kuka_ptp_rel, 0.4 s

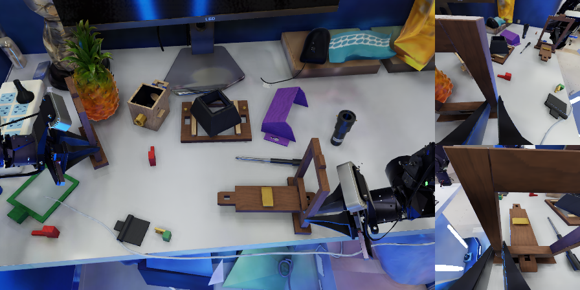R joints -21 111 48 -44 -71 -111, 285 -239 52, 24 91 -33, 97 -25 0, 12. L joints -5 132 100 -25 59 55, 514 123 84, 21 -88 -43, -97 -24 2, 12. Camera 71 -12 607, 59 -15 -80, -25 -97 0

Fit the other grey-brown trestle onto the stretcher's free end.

R: GRIP(0.0)
L: PTP_REL {A1 -5.03, A2 -4.80, A3 -6.75, A4 1.06, A5 0.05, A6 0.43}
L: GRIP(0.0)
